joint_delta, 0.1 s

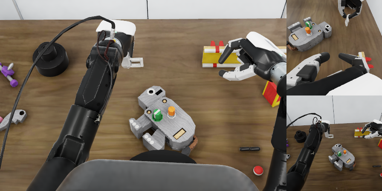R joints -31 -4 -17 -2 -53 11 62, 527 -148 119, 8 79 -61, 100 -4 7, 20, tips -5 122 181, -4 161 177, -14 122 115, -33 124 111, -52 127 109. L joints -42 -1 -6 32 82 12 -48, 606 82 50, -3 -13 -99, 99 -13 -1, 8, tips 9 130 174, 7 157 173, 17 123 114, 36 124 110, 55 127 108. Camera -5 -6 864, 52 5 -85, 0 -100 -6

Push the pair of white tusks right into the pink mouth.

R500500500500500500500506t500500500i500500500 L524537498446444401490492t500500500i500501500m500500500r500500500
